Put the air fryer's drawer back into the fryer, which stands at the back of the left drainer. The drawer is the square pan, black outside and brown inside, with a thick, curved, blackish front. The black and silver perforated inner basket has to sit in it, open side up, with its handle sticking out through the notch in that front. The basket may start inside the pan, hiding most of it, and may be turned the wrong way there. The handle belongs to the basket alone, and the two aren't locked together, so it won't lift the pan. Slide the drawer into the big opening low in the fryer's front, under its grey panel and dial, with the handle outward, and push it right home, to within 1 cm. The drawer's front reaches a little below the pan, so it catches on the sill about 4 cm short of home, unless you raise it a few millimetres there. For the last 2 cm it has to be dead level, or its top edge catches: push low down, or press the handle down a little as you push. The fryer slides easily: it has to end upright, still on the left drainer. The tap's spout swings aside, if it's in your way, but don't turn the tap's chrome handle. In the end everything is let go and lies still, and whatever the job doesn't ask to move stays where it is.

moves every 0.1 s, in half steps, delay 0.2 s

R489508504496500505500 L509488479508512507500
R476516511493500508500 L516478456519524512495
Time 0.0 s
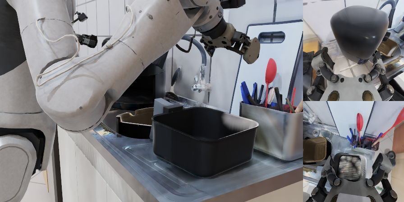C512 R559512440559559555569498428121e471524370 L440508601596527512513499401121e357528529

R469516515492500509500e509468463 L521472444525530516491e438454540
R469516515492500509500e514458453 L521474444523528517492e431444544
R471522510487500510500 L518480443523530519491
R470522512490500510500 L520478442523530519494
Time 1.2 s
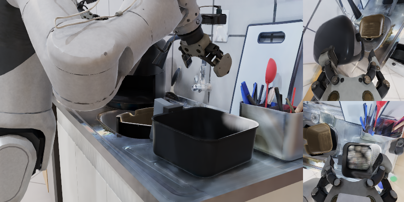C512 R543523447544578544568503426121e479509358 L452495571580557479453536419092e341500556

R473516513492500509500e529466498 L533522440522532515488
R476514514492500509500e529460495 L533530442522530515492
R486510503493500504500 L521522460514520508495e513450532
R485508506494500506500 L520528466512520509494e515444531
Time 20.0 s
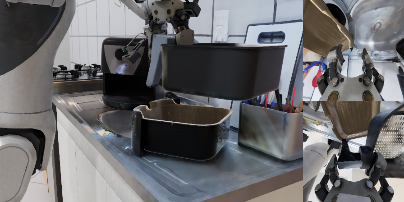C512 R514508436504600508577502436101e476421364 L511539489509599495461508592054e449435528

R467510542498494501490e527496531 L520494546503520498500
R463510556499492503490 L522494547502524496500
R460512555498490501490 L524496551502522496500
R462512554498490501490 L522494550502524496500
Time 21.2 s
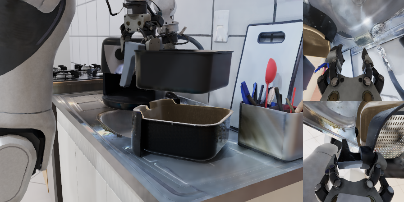C512 R495514468503600506586501448101e490415393 L523536516514599495515503599054e447435534

R504536511497494502490e525520527
R500536507
R499534505
R499524503
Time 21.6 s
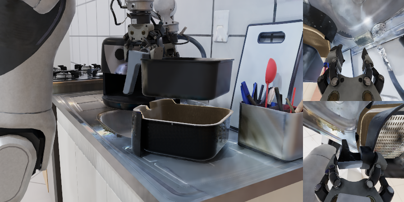C512 R497521472503600505588500453101e495418400 L524536516514599494516503599054e447435535

R498520501
R498520501
R497520499
R497518499
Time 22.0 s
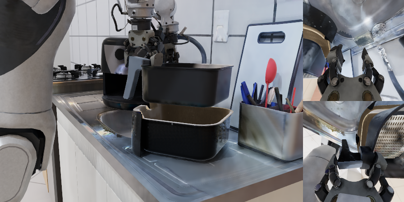C512 R497525473502600505589500454101e497420403 L523536517514599494516504599054e447435535

R498518497
R498518497
R496516498
R496512498
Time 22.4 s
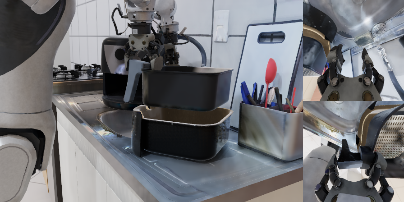C512 R497527473502600505589500453101e498421404 L523536517514599494516504599054e447435535

R496508498
R496506498
R497506499
R497504499
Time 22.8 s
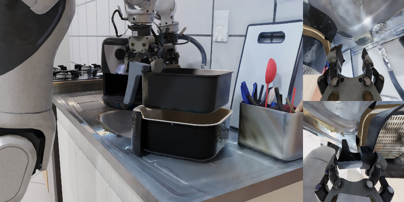C512 R497528473502600505588500453101e498422404 L523536517514599494516504599054e447435535

R497502499
hold
hold
hold
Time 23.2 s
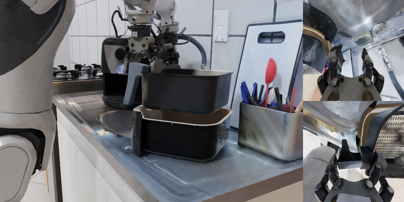C512 R497529473502600504589500453101e498422405 L523536516514599494516504599054e447435535

R494512494502494499490
R487524489504492495490
R486542487502494496490
R490552490
R496558493
R497556495
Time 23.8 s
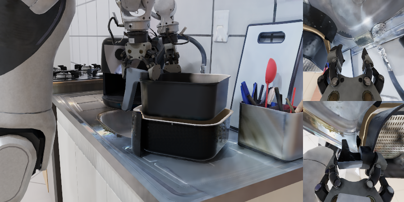C512 R495534472504600507590499457101e500423405 L523536516514599494516504599054e447435535

R498542497e522534510
R499534498e520532507
R498528501
R498524501
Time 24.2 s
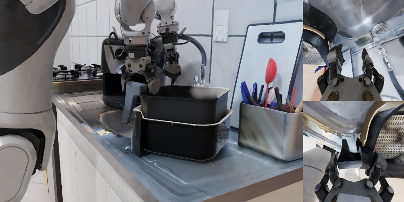C512 R495544471504600506591499458101e504429409 L523536516514599494516504599054e447435535

R499520498
R499518498
R501516497
R501516497
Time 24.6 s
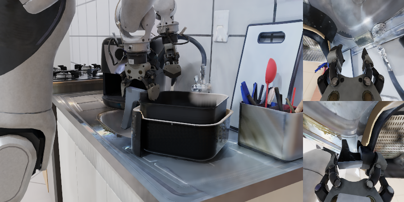C512 R494548471504600507590499457101e506433410 L523536516514599494516504599054e447435535

R501514497
R500514500
R500512500
R501508497
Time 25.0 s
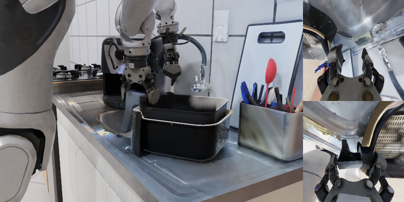C512 R494551471504600507590499457101e507434411 L523536516514599494516504599054e447435535

R501502497
hold
hold
hold
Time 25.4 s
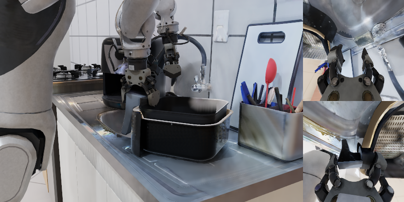C512 R494552471504600506590499457101e507435412 L523536516514599494516504599054e447435535

R500508500
R500514500
R499516498
R501516497
R500510500
R500510500
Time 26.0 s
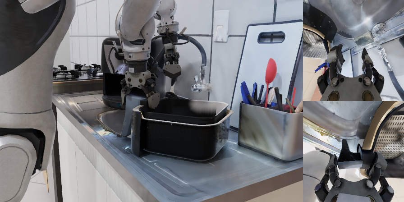C512 R494555471504600507590499457101e508436413 L523536516514599494516504599054e447435535

R500512500
R500512500
R499508498500500500518
R498508497500500500518
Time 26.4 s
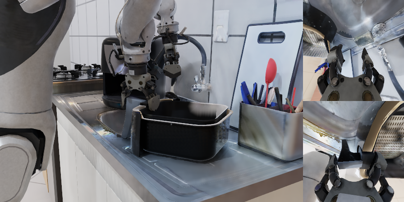C512 R495556471504600507590499457101e508438414 L523536516514599494516504599054e447435535

R497508495498500501516
R498504497
R498504497
R499502498
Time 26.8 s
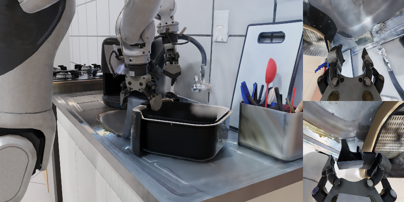C512 R495557471504600507590499457118e509438414 L523536516514599494516504599054e447435535

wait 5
R499476498
R498452497
R501430497502496499495
R502422496502492499495
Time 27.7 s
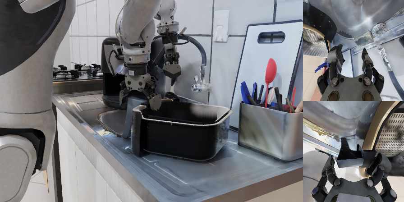C512 R494555470504600505590499457118e508436413 L523536516514599494516504599054e447435535

R503438498501494497500
R508462491501482497492e489482469
R509480479497468499492e492490474
R510488473495464499487
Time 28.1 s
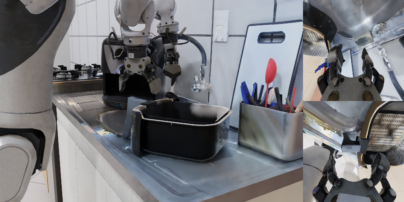C512 R494543469504600505593498463113e504428407 L523536516514599494516504599054e447435535

R510490473494464497491
R510492473493464500486
R512492472493464500490
R514492471494464497487e495496480
